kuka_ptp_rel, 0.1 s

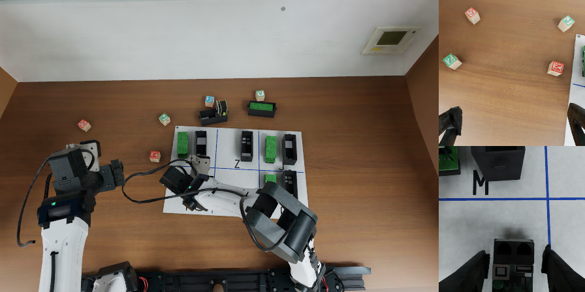R joints 55 115 71 -30 27 57, 300 44 30, 51 -5 -86, -10 -99 0, 50. L joints 12 59 49 -40 1 2, 287 306 194, 63 12 -77, 19 -98 0, 94. Camera -6 -3 899, 45 -2 -89, -3 -100 0

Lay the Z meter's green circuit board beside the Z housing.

R: PTP_REL {A1 -0.04, A2 0.20, A3 -0.39, A4 0.51, A5 -0.01, A6 -0.05}
L: GRIP(94.4)
